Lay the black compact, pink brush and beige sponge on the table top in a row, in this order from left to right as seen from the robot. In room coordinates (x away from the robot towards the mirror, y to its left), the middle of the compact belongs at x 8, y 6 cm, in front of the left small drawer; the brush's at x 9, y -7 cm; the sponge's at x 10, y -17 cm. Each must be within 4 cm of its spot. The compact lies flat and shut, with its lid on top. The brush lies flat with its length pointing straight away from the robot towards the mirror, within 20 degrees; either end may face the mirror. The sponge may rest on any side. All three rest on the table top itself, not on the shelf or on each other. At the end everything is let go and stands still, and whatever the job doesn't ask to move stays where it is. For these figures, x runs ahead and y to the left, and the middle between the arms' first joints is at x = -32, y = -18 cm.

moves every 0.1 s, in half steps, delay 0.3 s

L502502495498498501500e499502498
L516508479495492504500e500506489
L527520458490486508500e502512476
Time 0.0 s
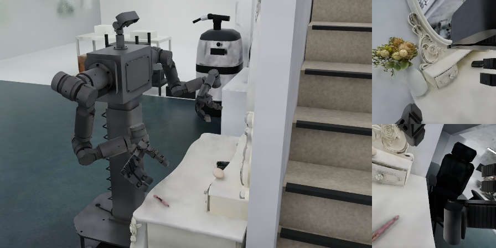C520 R470677594589534469541471586124e389677642 L543677798587539472468504405129e483662855

L534532436487482511500e500518466
L540542415486480516500e503520454
L539548397487478517500e504520445
L535552379487478517500e503520437
L526554365490480519500e505518430
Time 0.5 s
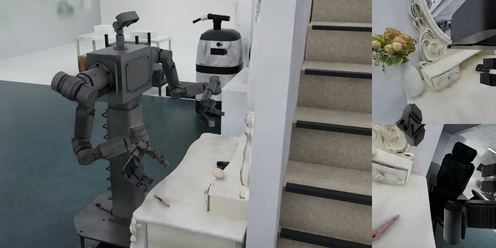C520 R470677594589534469541471586124e389677642 L550686780586546479481492402129e483665846

L513552353493484517500e508512427
L501546344496488512500e507508425
L488540343498490511500e507504425
L477528347500492506500e506500430
L470518358503494501500e506496434
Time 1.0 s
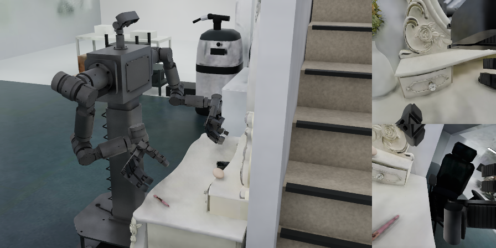C520 R470677594589534469541471586124e389677642 L553700744582556487496484401129e484669830

L467510374504496499500e506492440
L468502395502498495500e507490449
L472496417502500495500e507492459
L481496441502500495500e506492468
L492498467e503496484
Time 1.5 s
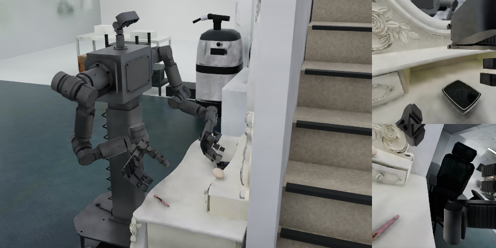C520 R470677593589534469541471586124e389677642 L542704705582557491498486401129e486668813

L501500491e501498496
L505502502
L506502504
L506502504
L506502504
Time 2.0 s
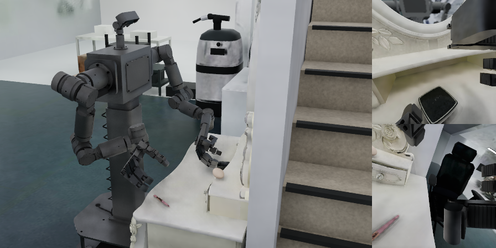C520 R470677593589534469541471586124e389677642 L539704698583555490497487401129e486667808

L506502504
L503502503
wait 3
L506512504e499500498
L519542517502498499500e500500494
L524562525e499500492
L516550520e499500492
L505520509e499500496
hold
hold
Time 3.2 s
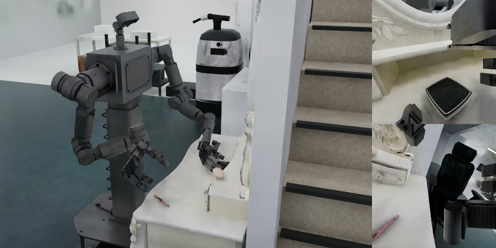C520 R470677593589534469541471586124e389677642 L544714703583555493499488401129e486667807

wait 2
L511504500498500501488
L523506500498502501488
L519508500500502500491
L513510500500500500488
L506510500500500500482
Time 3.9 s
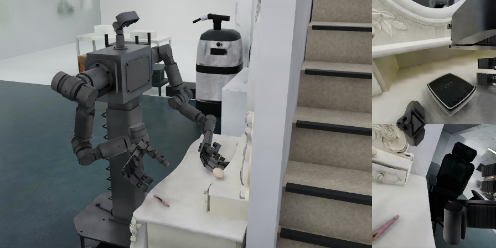C520 R470677593589534469541471586124e389677642 L546715702583555491498487401117e487666805

L504510499500500500479
L500500500500500500500
L500500500
L506494506
L501490502
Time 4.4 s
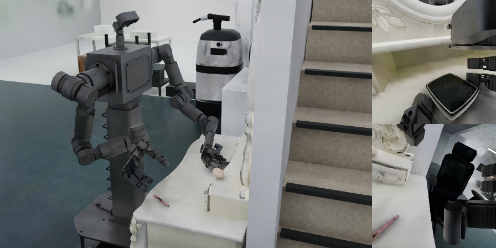C520 R470677593589534469541471586124e389677642 L545714701583555489496485401082e489665803

L510504503502498499500
L520514508504496501500
L514510503502498499474
L504506501500500500475
hold
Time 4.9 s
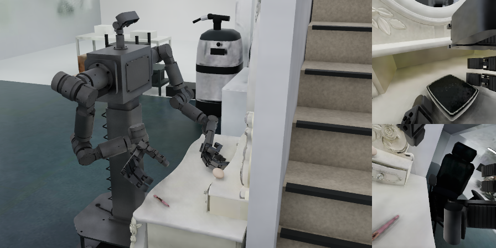C520 R470677593589534469541471586124e389677642 L547716703582556491498487401081e489665803

L500500500500498500505
L492494501500498500505
L484490502500500500505
L489480500499502498505
L496474501500500500505
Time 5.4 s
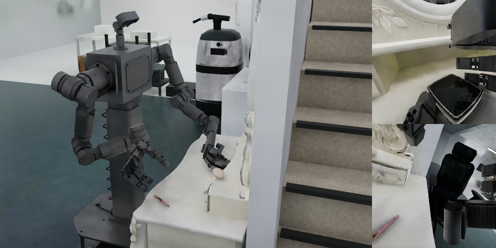C520 R470677593589534469541471586124e389677642 L548716702582556492499487401060e489665803

L498472501500500500506
L498472501499500498506
L497472499499500498505
L497482499
L500480500
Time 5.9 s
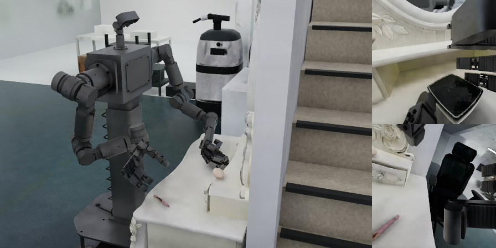C520 R470677593589534469541471586124e389677642 L546708703583556491498487401060e488666807

L498474501
L498472501
L500472500
L498472501
L498480501
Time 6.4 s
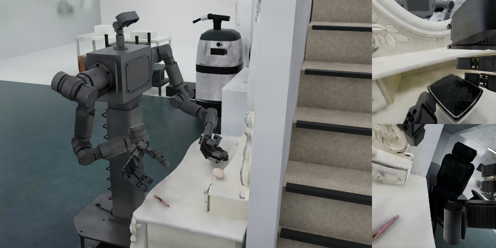C520 R470677593589534469541471586124e389677642 L545702703583556491498487401060e489666809

L500492500
hold
hold
hold
hold
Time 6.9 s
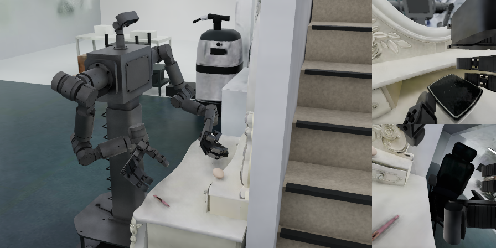C520 R470677593589534469541471586124e389677642 L545699703583556491498487401060e490666813

hold
L496512518503504501500e503500514
L486542567504514501500e508500550
L476562621506526500500e509496590
L466560659505532502500e511486613
L466538665499530503500e508476616
L474512646494524502500e506470598
L483498593496514501500e503478561
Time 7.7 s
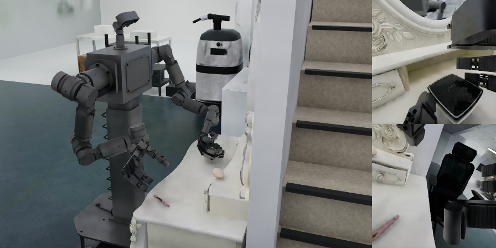C520 R470677593589534469541471586124e389677642 L540709726580555478480490402060e491665826

L493498534e500492523
L498500505
hold
hold
hold
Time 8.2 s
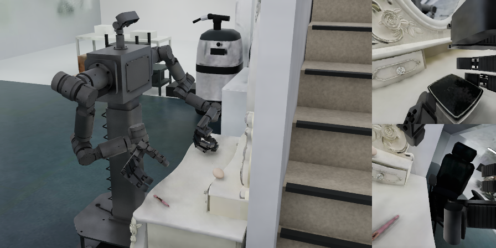C520 R470677593589534469541471586124e389677642 L536711747577555468469488406059e492661842

L500512500
L500524500
L500528500
L500516500
L500508500
L500508500
L500506500
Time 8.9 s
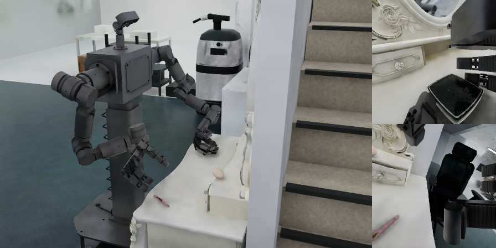C520 R470677593589534469541471586124e389677642 L536716747577555468470488405059e492661840

L500504500
L498502501500500500530
L500498500500500500530
L500492500501500502534
L500488500501500502528
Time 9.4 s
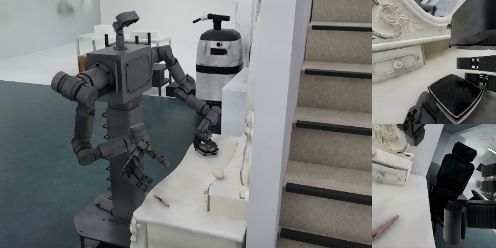C520 R470677593589534469541471586124e389677642 L536716747577554467469487406071e492661839

L498482501500500500519
L494476502500500500510
L495474504
L495474504
L496486501
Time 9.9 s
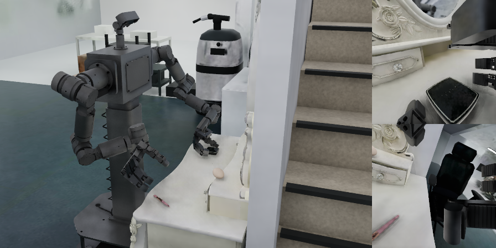C520 R470677593589534469541471586124e389677642 L535712747576556467469487406112e492661841

L496486501
L496476501
L496474501
L495474504
L497486503
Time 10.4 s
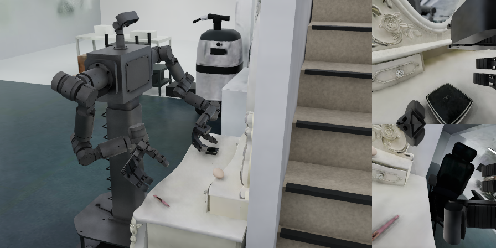C520 R470677593589534469541471586124e389677642 L534706747576556467469487406112e491660845

hold
hold
hold
hold
L504500516e497496510
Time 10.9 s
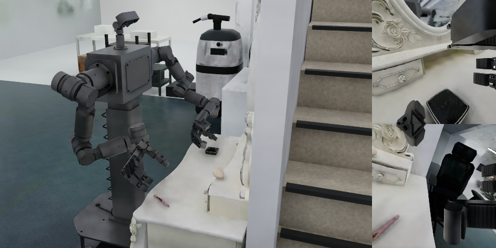C520 R470677593589534469541471586124e389677642 L533703747576556467469487406112e491658849

L513494559501496502500e493488532
L523484611500492506500e486474562
L526470642500494506500e484458578
L522448649e486446584
L514432639501500497500e488438579
L505426615501504496500e492436567
L499436579501508496500e500444547
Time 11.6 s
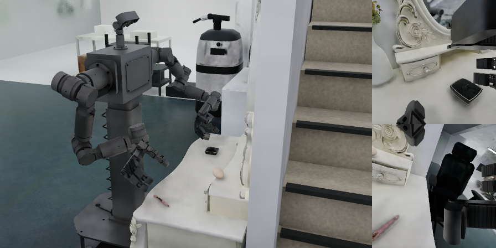C520 R470677593589534469541471586124e389677642 L539696777576558471474486405112e489650862

L497458544501506496500e503466525
L497484516e501488508
hold
hold
hold
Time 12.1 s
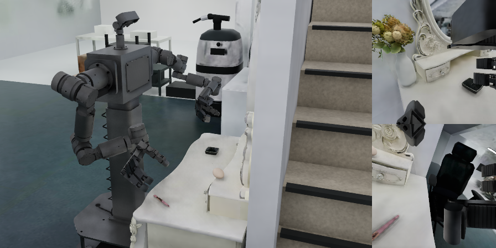C520 R470677593589534469541471586124e389677642 L540682796577555468470487405112e487639874

hold
R504498499498498501500e499500496
R511492496492490503500e491502482
R523486492485482505500e483504464
R533480492476474509500e477504449
R541476496470466511500e470502434
R548474504465458515500e466498419
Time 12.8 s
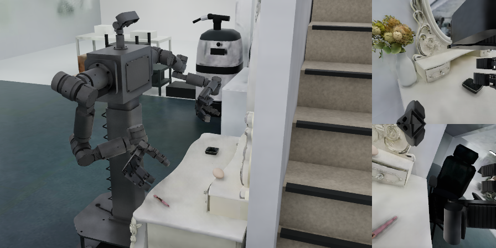C520 R473675592590534473535477591124e387677637 L540682796577555468470487405112e487639874

R552478515460452519500e464492407
R551486530455448523500e465482398
R548496544452446526500e468472393
R539510556451444530500e473462389
R528526564450442533500e476450387
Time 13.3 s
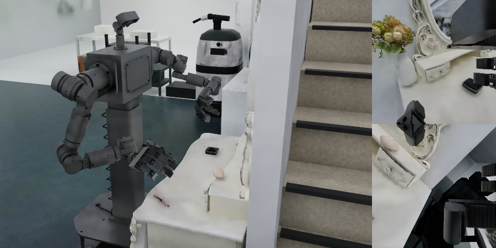C520 R487669597589545501490518598124e378674612 L540682796577555468470487405112e487639874

R512542568449442535500e481440390
R494560566450444537500e487430394
R479572559452446539500e495424404
R463578550453448540500e500420413
R450580537454452538500e508418423
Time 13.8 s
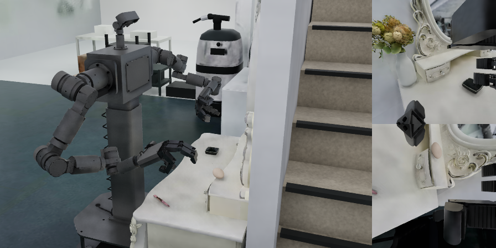C520 R492678613567573515438543566124e373661587 L540682796577555468470487405112e487639874

R440580524457458535500e513422436
R438572512463462533500e515428448
R441562502469468531500e515434459
R447548496475476524500e514448469
R459534493483482517500e511462479
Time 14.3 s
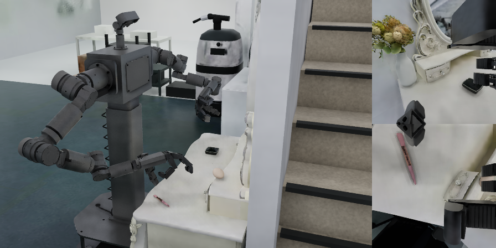C520 R478699622532595502406532515124e375642568 L540682796577555468470487405112e487639874

R476520494488490509500e507478489
R493508498494496502500e503494497
R500500500
hold
hold
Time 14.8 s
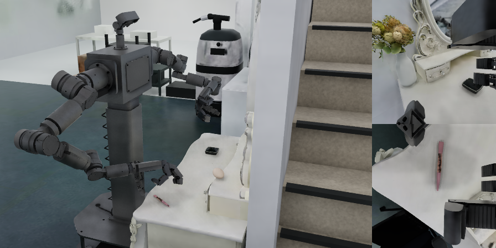C520 R469707621520598492402520497124e377632562 L540682796577555468470487405112e487639874

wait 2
R505510496500500500460
R510520492502498499460
R513522489500498500460
R516518490498498501460e490524514
R512516493500498500496e486524516
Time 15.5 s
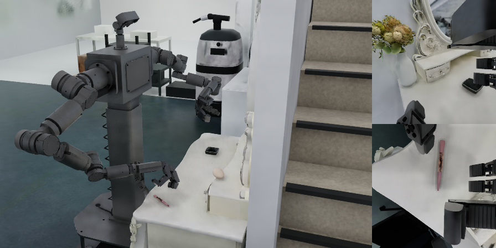C520 R470710620519598493402519496081e377633562 L540682796577555468470487405112e487639874

R510516492499500498489
R508516493
R509512495500498500500
R509512495
R509510495
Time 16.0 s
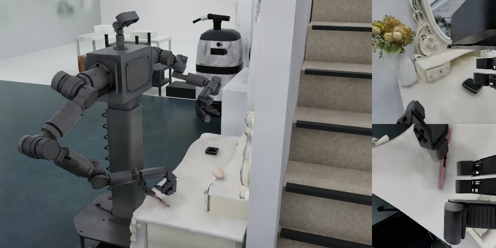C520 R473714618520598492402519495027e377638565 L540682796577555468470487405112e487639874

R507510495e495514510
R507510495e495514510
R505508496
R505506496500498500500
R502504499
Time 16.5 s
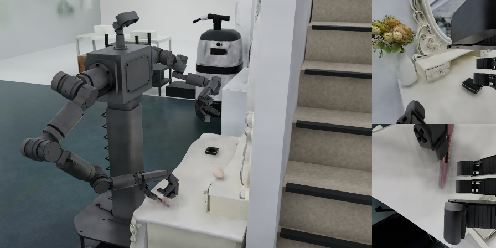C520 R475717616520598493402519495027e378641566 L540682796577555468470487405112e487639874

R502504499
R500506500
R500506500
R500506500
R500506500
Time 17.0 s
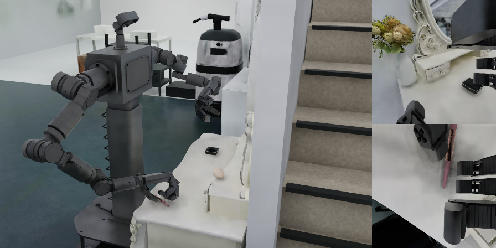C520 R475719616519598493402519494027e378642567 L540682796577555468470487405112e487639874

hold
R502502499
R502504499
R500504500e494508506
R500504500e492508507
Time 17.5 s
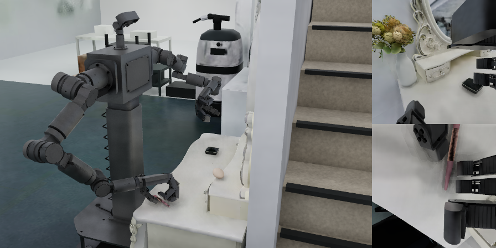C520 R475720616519598493402519494027e378643568 L540682796577555468470487405112e487639874

R500506500
R500506500
R500506500
R499508498
R499504498
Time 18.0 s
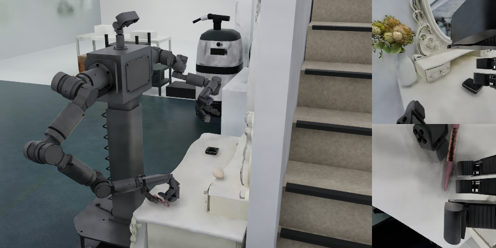C520 R476720616520598494402520494026e378644568 L540682796577555468470487405112e487639874

R497508497
R495506498
hold
R499500498
hold
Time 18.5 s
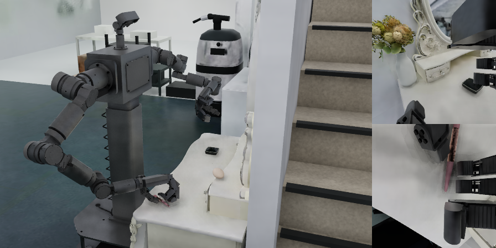C520 R475721616520598494402520494024e378645569 L540682796577555468470487405112e487639874

hold
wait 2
R500502500500500500496
hold
R500506500500500500492
R500510500500500500493
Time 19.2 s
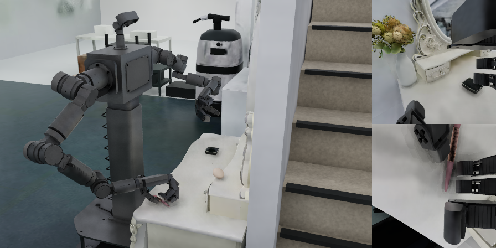C520 R475721616520598494402520494022e377645569 L540682796577555468470487405112e487639874

R500508500500500500493
R500504500499500498495
hold
hold
R499494498
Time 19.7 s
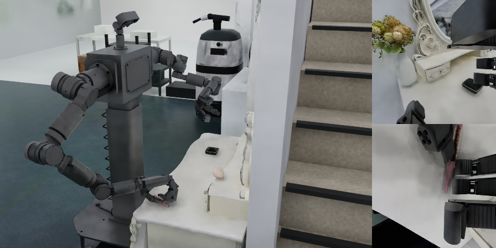C520 R475722616521598494402520494008e378645569 L540682796577555468470487405112e487639874

R499484498
R500478500
R500474500
R500472500
R500472500
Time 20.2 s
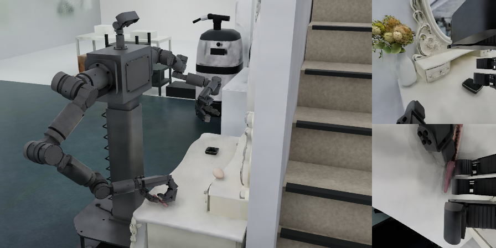C520 R475720616520598493402520494009e377644568 L540682796577555468470487405112e487639874

R500478500
R500478500
R500474500
R500472500
R500472500
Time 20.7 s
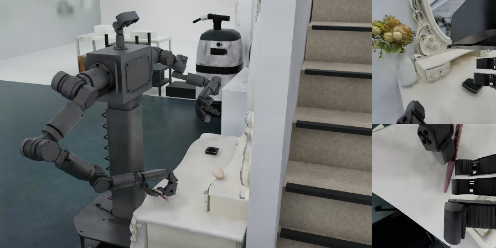C520 R475713616520598493402520494009e376639566 L540682796577555468470487405112e487639874

R498478501
R498490501
hold
hold
hold
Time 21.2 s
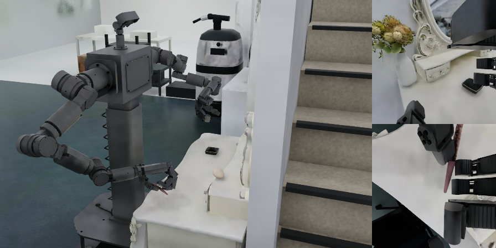C520 R475707616520598493402520494009e375635564 L540682796577555468470487405112e487639874

R504502499e501504502
R516510498500506500500e500520511
R530520500499512503500e497540522
R541528508501514504500e502558535
R552532520504514505500e509572548
R563528539508514504500e519580559
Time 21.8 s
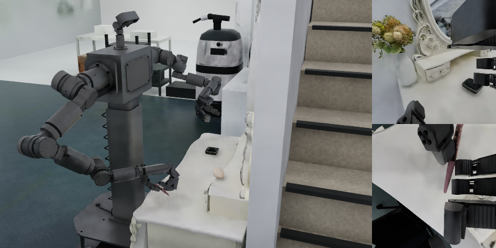C520 R479711616519598491402518499009e376642569 L540682796577555468470487405112e487639874

R569524562510510505500e531584569
R576512587515502505500e546580579
R579496614518496504500e559574587
R582476632518492502500e569562590
R578454644519486500500e575548590
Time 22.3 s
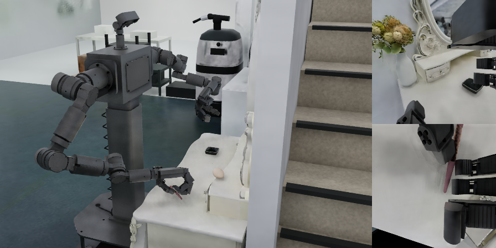C520 R495717629514599497401514508009e382659583 L540682796577555468470487405112e487639874

R568436648522482496500e574536586
R559428638519480493500e569522579
R546430615512482491500e560512566
R528440590513486495500e545504548
R518464549505492496500e527500527
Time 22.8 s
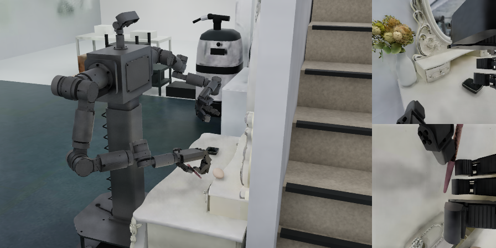C520 R514705666515598513401516496009e399672604 L540682796577555468470487405112e487639874

R507486519e512500509
R501498504
hold
hold
hold
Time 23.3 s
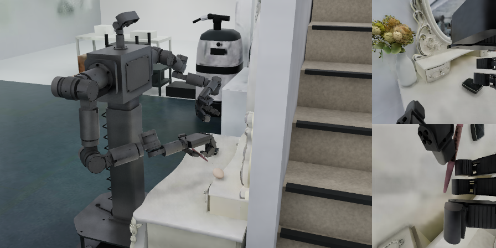C520 R518697678516597520402519490009e407673613 L540682796577555468470487405112e487639874

R503504503497498499500e509496495
R512518515492496501500e521494505
R521534529485492501500e534494524
R526544544480488499500e550490533
R527546558479482501500e560484542
R526542571477478500500e568478548
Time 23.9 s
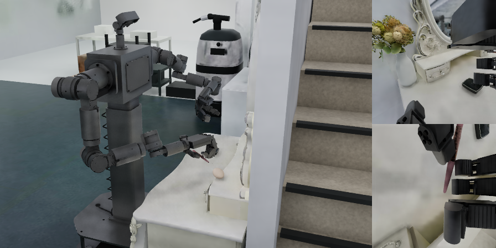C520 R521701681516598513403518486009e412671615 L540682796577555468470487405112e487639874

R525534576475476496500e570470551
R518526581475474496500e568464552
R512516581478472493500e563460552
R509508573480474492500e556460548
R502500565488478496500e544462539
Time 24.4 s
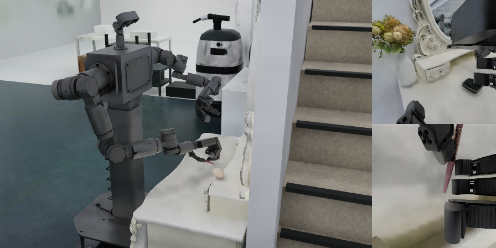C520 R528714701519598491410514459009e429665628 L540682796577555468470487406113e487639874

R501496549489482493500e532470529
R498498529495490498500e517482517
R500498511e506494506
hold
hold
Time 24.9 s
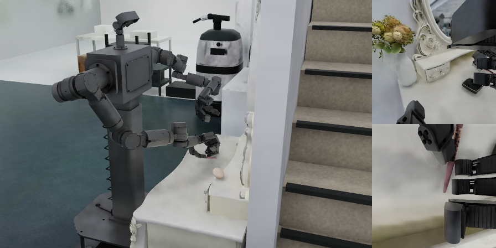C520 R528714713526595484418513444009e439658636 L540682796577555468470487406113e487639874

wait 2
R500512500
R500524500
R499526503
R499516503
R499510503
